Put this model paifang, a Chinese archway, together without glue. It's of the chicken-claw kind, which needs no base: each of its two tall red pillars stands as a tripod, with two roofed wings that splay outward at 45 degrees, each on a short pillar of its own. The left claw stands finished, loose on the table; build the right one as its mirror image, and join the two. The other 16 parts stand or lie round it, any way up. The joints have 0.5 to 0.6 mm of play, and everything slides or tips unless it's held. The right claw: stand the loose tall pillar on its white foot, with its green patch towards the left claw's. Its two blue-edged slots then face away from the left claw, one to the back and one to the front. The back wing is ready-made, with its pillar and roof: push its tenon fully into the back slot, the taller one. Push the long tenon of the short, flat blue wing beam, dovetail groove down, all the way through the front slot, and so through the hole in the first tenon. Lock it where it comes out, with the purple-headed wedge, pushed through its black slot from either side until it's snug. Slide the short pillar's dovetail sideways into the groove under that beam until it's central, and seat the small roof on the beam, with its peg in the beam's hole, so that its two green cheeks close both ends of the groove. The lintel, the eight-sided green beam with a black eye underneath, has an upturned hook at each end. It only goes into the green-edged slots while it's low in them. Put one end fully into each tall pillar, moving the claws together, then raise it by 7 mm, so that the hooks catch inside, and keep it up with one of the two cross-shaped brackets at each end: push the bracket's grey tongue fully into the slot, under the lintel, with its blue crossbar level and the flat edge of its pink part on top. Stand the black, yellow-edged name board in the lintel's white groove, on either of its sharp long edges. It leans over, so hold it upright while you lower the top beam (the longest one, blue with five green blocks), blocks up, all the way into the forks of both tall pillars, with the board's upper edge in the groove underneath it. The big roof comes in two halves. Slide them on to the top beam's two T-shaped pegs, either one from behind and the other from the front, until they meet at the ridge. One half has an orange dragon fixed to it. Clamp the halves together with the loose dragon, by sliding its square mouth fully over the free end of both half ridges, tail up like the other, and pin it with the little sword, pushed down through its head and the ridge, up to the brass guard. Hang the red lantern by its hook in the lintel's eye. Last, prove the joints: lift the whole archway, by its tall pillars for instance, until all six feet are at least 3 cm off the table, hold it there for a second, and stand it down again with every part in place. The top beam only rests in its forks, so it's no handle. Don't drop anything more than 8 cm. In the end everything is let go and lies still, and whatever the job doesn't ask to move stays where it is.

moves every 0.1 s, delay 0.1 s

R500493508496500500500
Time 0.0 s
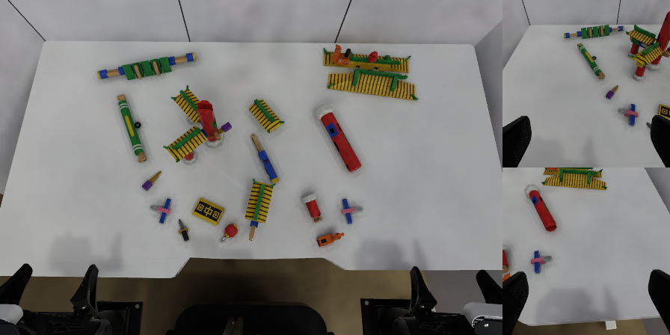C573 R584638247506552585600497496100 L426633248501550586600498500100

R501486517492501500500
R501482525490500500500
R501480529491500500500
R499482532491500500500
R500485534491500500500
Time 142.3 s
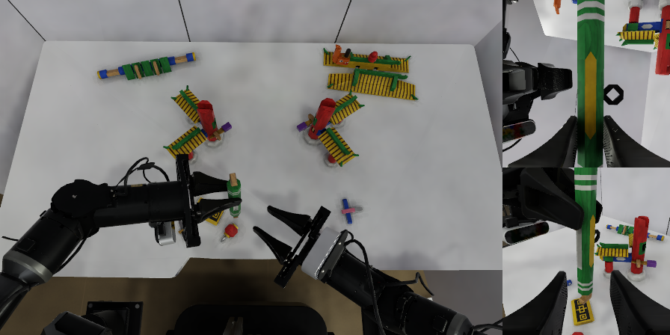C573 R506634268418513556557510582035 L498625277595528516479515597020

R497497500 L507487495498503495490
R498499500 L505489494499503496490
L505489494500503496490
L505490494500503496490
L504491495500503496490
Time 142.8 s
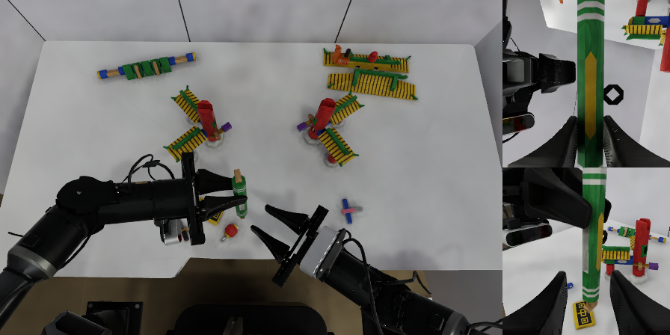C573 R505634269418512555556510582035 L499624276595526515480517597020

L502494497500502497490
L501497498
hold
hold
hold
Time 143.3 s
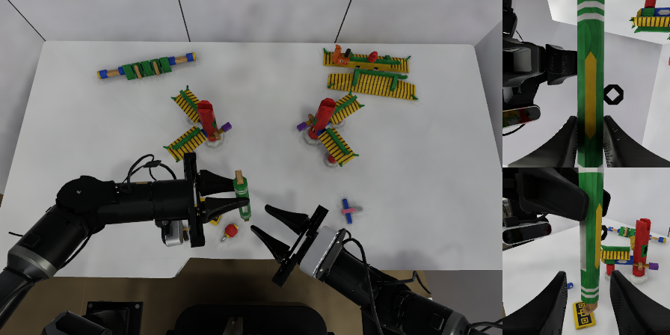C573 R505634269418512555556510582035 L500622275596523513482518597020

R495500506
R490501511499500500500
R486501514
R486502514
R485502513
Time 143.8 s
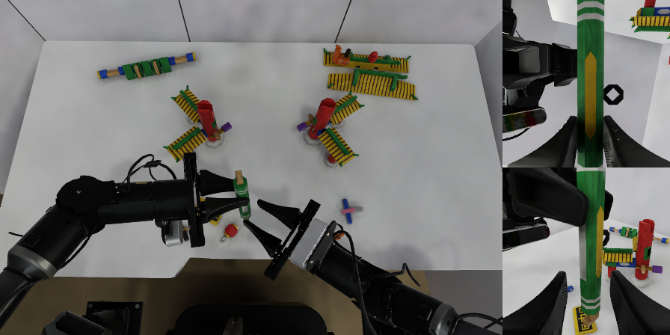C573 R501634272417512555556511582035 L500622275596523513482517597020

R486502512
R489501510
R491500509
R495500506
R498500504
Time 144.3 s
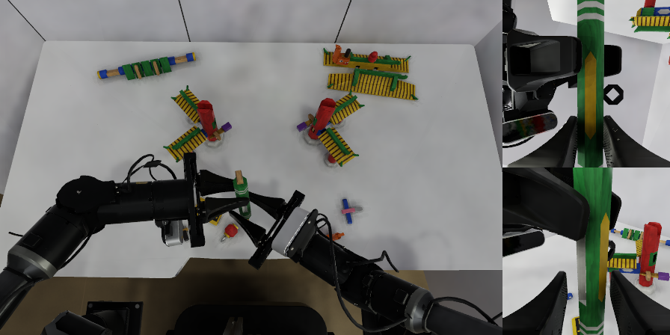C573 R496635275417512555556511582035 L500622275596523513482517597020

R500500503
R501500502
R501500502500501500465
R501500502500501500466
R501500501500501500481
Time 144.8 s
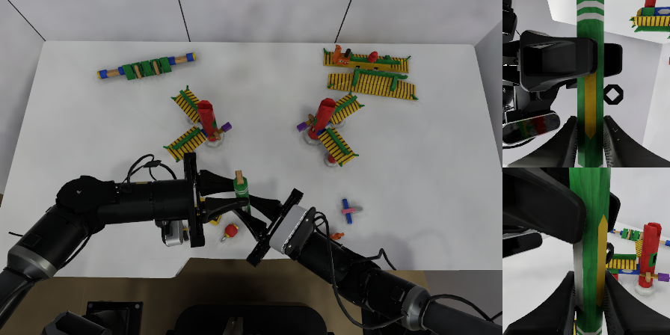C573 R495635276417513555556511582019 L500622275596523513482517597020

R501499500500500500482
R500500500500500500482
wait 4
L500500500500500500515
L500500500500500500515
L500500500500500500512
hold
hold
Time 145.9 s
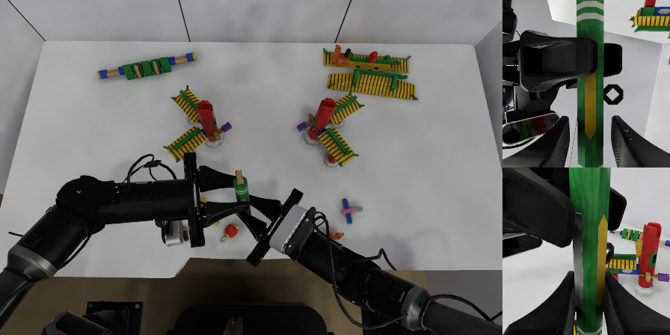C573 R495635276417513555556511582019 L500622275596523513482517597034

hold
L492498500
L484497499
L478495497
L476495494
R501500501499501497490 L484497494510504506500
R501501502497502493490 L492500495520507512500
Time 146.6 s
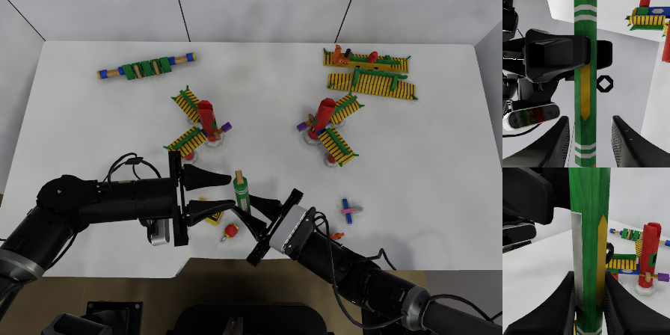C573 R495635276418513555556511582019 L494620276596523514482517597034

R502503504494503488490 L497501498532511518500
R504502504491503485490 L498500501540514522500
R506503504487502483490 L498500503544516523500
R507504504484500482490 L497501505545516524500
R507506502480496483490 L497501506545517523500
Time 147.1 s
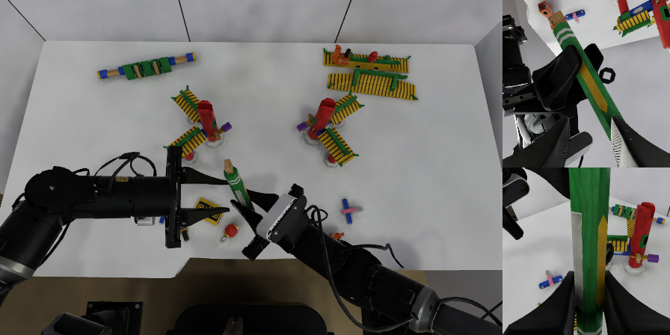C573 R496638279425537555562510578019 L492622275589544510505467594034

R508507502477494483490 L498499506545519523500
R508507501475490487490 L497499507545520522500
R507508500473487490490 L497498509545520522500
R504509497474485495490 L497498509544521522500
R503508496476485498490 L497497510544522522500
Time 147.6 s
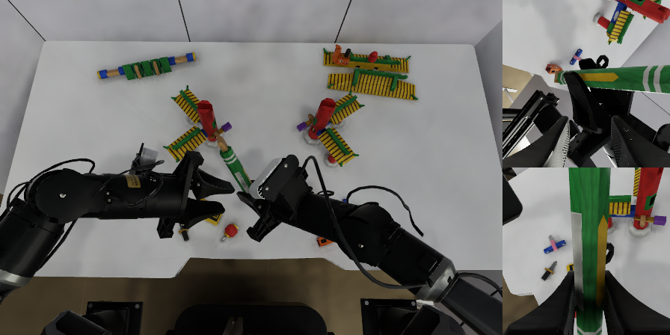C573 R499640282429565529556526579019 L492624275576563513548431555034

R502505495481486500490 L497496510544523521500
R502503495485488502490 L497495511544524521500
R501501494491492502490 L497494511543525521500
R500499495495496502490 L498492511543525521500
R499498496498498501490 L498491511543526521500
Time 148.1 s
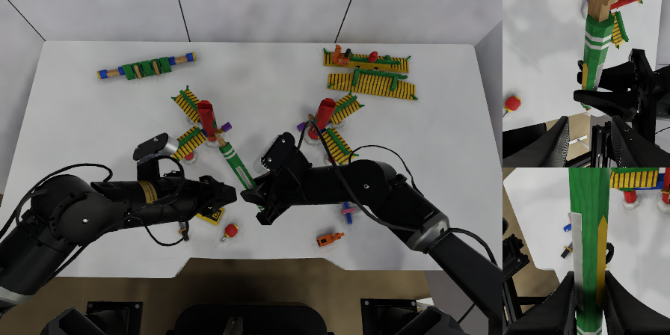C573 R500642281427568508546541579019 L491626276561575523578438493034

R500498497 L498490512542527521500
R500498497 L498489512542527522500
R500498497 L499488512541527522500
R500498497 L500488512541528522500
R500499498 L500489511540528522500
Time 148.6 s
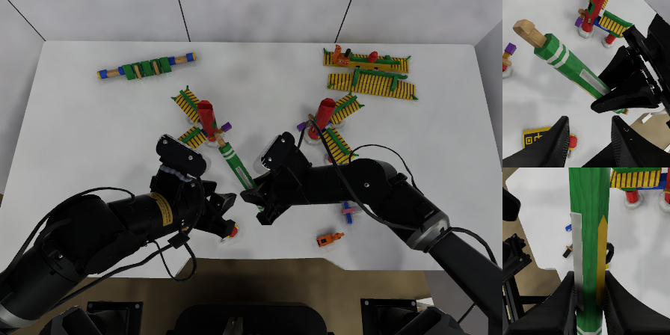C573 R500642281427567508546541579019 L491626278550578538579477443034

L500490509539529523500
L500491508538529524500
L501491508537529525500
L502490508537529525500
L502490507536529525500
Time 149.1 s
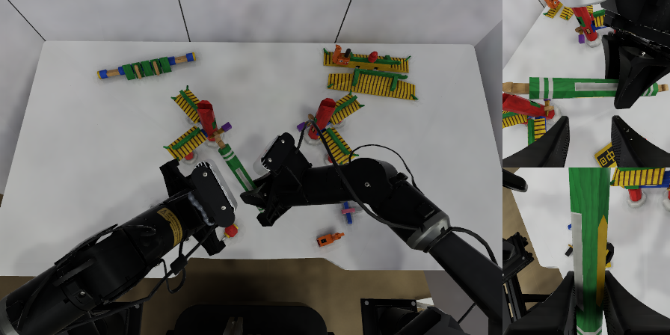C573 R500642280426567506545542579019 L490626280541573555540541418034

L502490506536529525500
L503490506536528526500
L504489505536528527500
L504489505535528528500
L504490504535528528500
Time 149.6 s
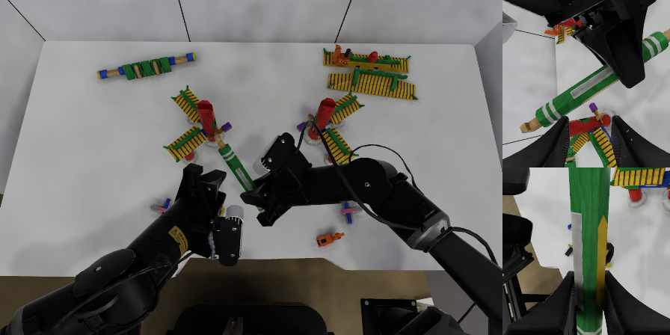C573 R500642280426567506545542579019 L490627281538563568489576436034

L505490503534528529500
L505491502534528529500
L505490502531525527500
L505491501528522524500
L506491500522518519500
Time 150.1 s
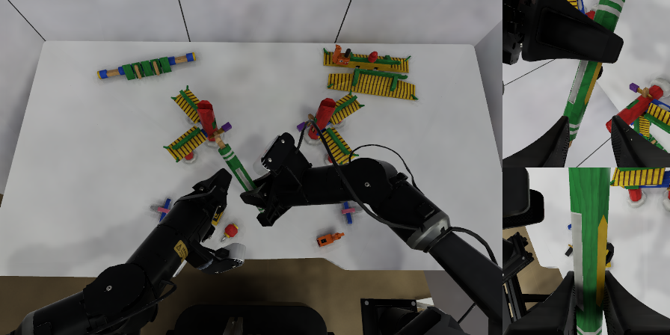C573 R500642280426567506545542579019 L490627283540548578436575486034

L506491499518514514500
L505491498511510508500
L505492498507506503500
L505492498504505500500
L504493497503504498500
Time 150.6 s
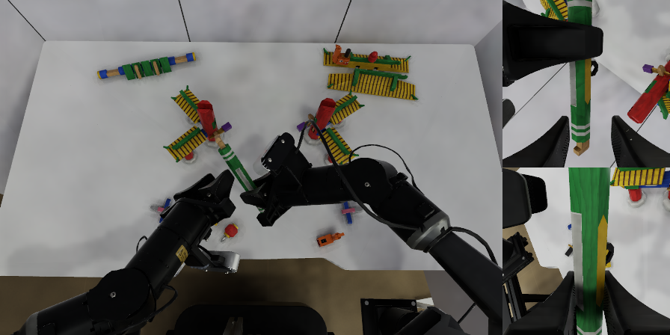C573 R500642280426567506545542579019 L490626284542544580425566503034

L504493497502503498500
L503493498502503498500
L503494499502502498500
L503496499
L501498500
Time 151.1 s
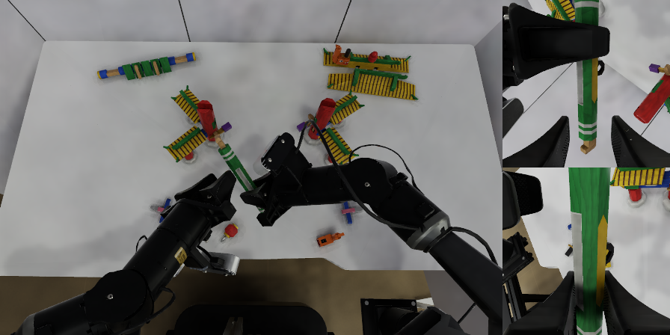C573 R500642280426567506545542579019 L491625283544541579426567506034

hold
hold
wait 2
L504504506
L507507512501500500500
L509509516
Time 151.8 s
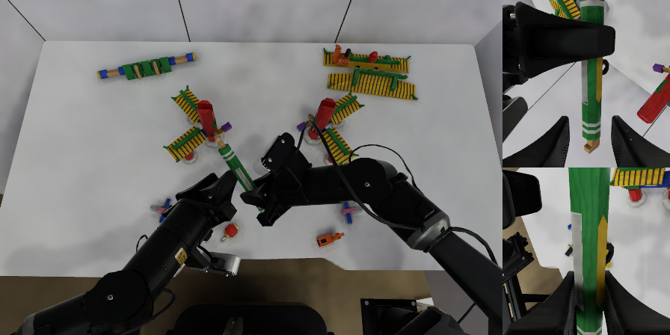C573 R500642280426567506545542579019 L492625284546540579427568507034

L510511519
L510511519
L511508519
L509505517
L508503514
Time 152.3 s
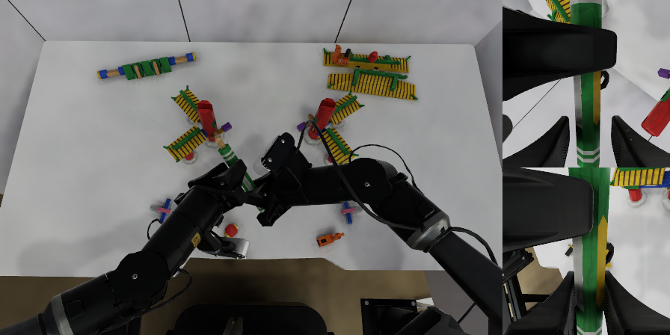C573 R500642280426567506545542579019 L495629290546541579426567508034

L505501510
L503499508
L502499506
L501499505
L501499505500499500466
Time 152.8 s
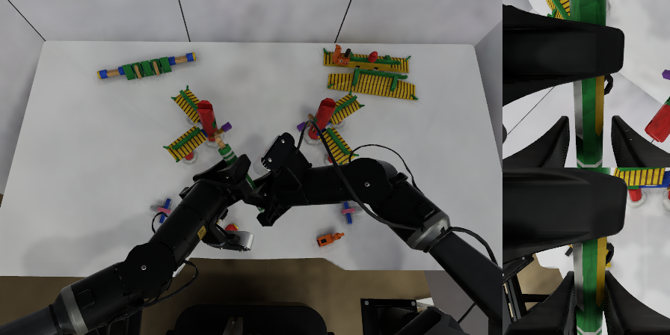C573 R500642280426567506545542579019 L497630292546541579427568508034

L501499504500499500466
L501499503500499500481
L500499503500499500481
L500499502500500500481
hold
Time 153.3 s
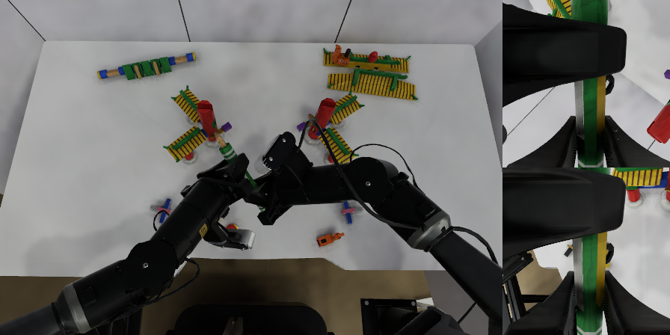C573 R500642281426567507545542579019 L497630293546541579427567508020

hold
hold
hold
R500500499499500500515
R500500499500499500515
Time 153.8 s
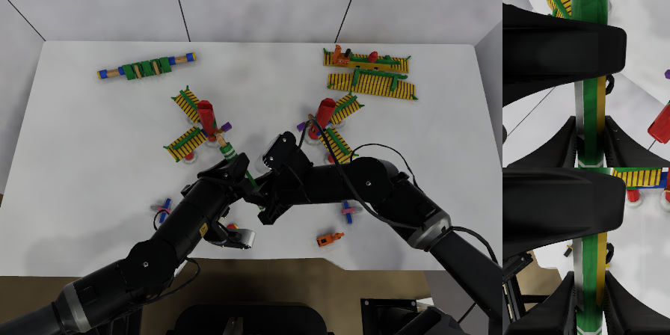C573 R500642281426567507546542579021 L497630293546541579427567508020

R500500499500499500511
hold
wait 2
R507493500
R514487499501501500500
R519482498
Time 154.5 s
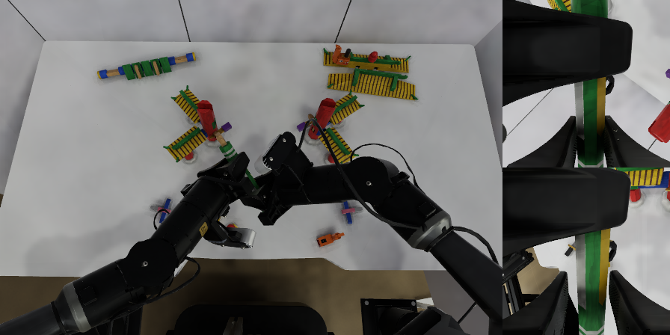C573 R501641281426567506545542579033 L497630293546540579427568508020

R523480499
R518474512510500494513
R512468525520500488513
R510456541532500483518
R509449550539500480513
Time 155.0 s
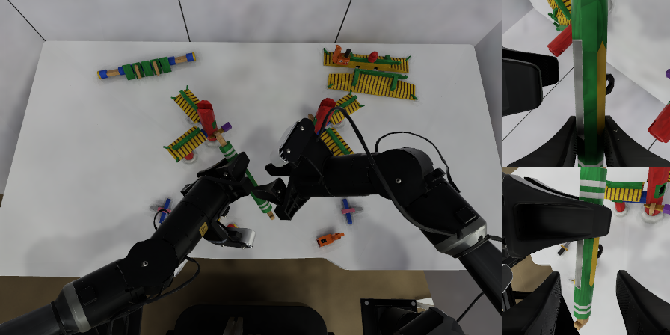C573 R507627287431570518546522586051 L497630293546540579427568508020

R510446555543501477518
R510448558544501476513
R510454555540502478506 L509505496498497499490
R509458551536502481500 L519508492497495497490
R506467540529501485500 L530518496492486492490
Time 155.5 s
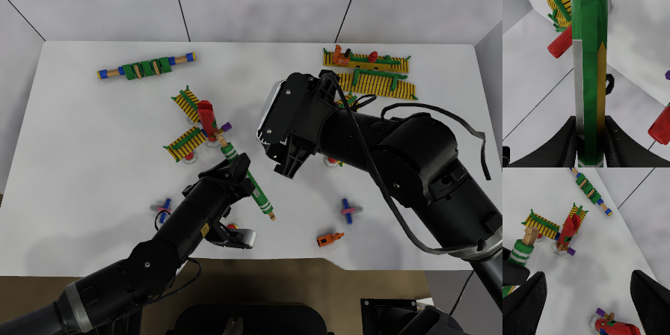C573 R509604307451565558541458581069 L500632292545542579427568506020

R504474532523500488500 L535524503488478487490
R502485521514500493500 L531532516484470483490
R500493513508500496500 L524537525481466480490
R499498507504501498500 L511540537480464479490
R499499506 L502540545480464479490
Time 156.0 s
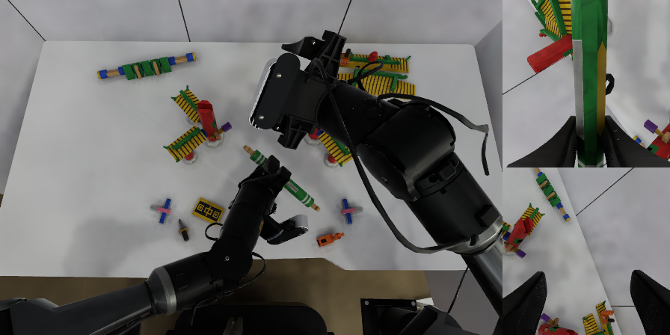C573 R510598314456558569535440572069 L512645296528551581444577470020

R499499505 L488538554481466480490
R499500505 L480536558482469482490
R499500504 L476528552486475485490
R499500503 L477522546489481487490
L482513534493489491490
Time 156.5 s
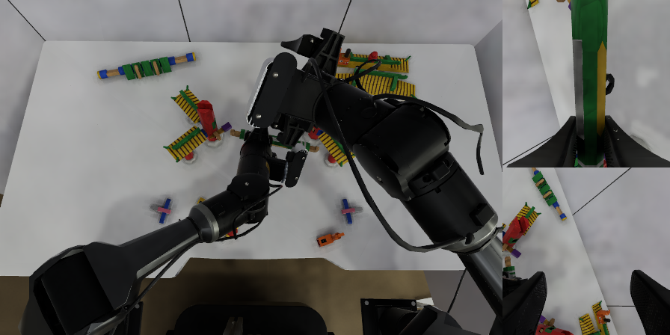C573 R510598315457557570535439571069 L503662320504568573489573432020

L487506526496494494490
L491501514498498497490
L494498507
L498497503
L501496501
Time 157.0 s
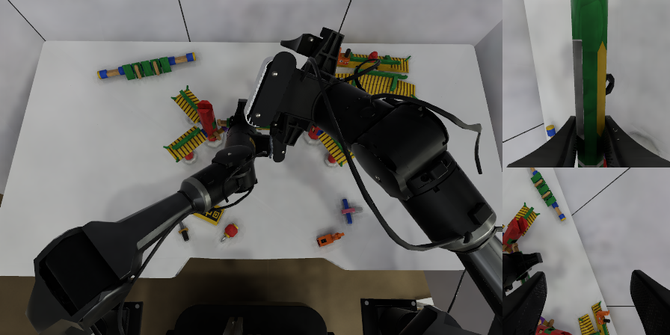C573 R510598316457557570535439571069 L498665327502571570496570429020

L501496500
L502496499
L502496499
L501496500
L501497500
L501497500
hold
